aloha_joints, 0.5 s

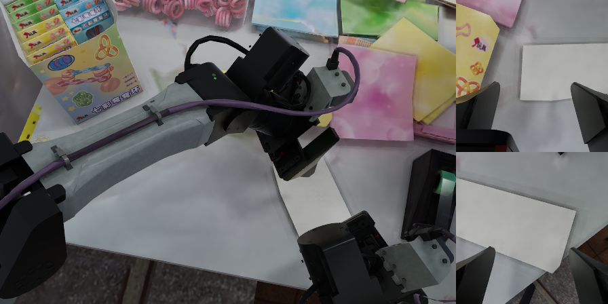R joints 39 86 48 -28 35 75, 289 -165 62, 61 -24 -75, -60 -77 -24, 87. L joints -32 133 113 -31 25 11, 446 -52 82, 25 -66 -71, -82 -53 20, 87. Camera 157 -16 697, 37 11 -92, 28 -96 0
[-0.566, 2.329, 1.976, -0.541, 0.428, 0.191, 1.00, 0.680, 1.506, 0.837, -0.496, 0.609, 1.302, 1.00]

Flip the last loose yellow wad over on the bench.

[-0.574, 2.373, 1.993, -0.552, 0.472, 0.215, 1.00, 0.688, 1.464, 0.833, -0.521, 0.646, 1.341, 1.00]
